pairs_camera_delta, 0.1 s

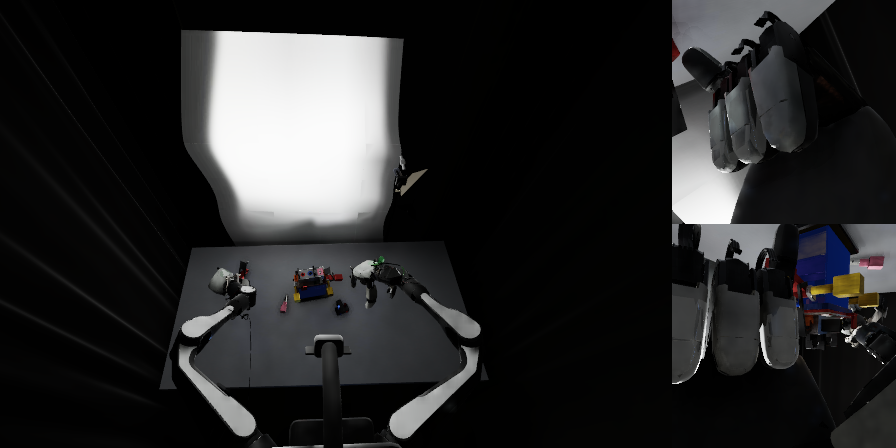R 100 274 1191, -44 82 37, 47 56 -68, 90, tips 24 135 75, 29 18 84, 25 75 10, 40 75 -2, 55 74 -17. L -412 245 1270, 28 -24 93, -94 -29 20, 40, tips 34 -106 71, 35 -41 73, 16 -73 11, 30 -72 -4, 44 -72 -18. Camera 1192, 3 -62 -79

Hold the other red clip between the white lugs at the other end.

R: position x=+0 y=+0 z=+0 rotation rx=+0.1 ry=+0.0 rz=+0.0 grip=+5 thumb thumb_x=+0 thumb_y=+0 thumb_z=+0 index index_x=+0 index_y=+1 index_z=+0 middle middle_x=+0 middle_y=+0 middle_z=+0 | L: position x=-4 y=-3 z=+12 rotation rx=-0.4 ry=+0.0 rz=-0.2 grip=-2 thumb thumb_x=+0 thumb_y=+1 thumb_z=+0 index index_x=+0 index_y=+0 index_z=+0 ring ring_x=+0 ring_y=+0 ring_z=+0
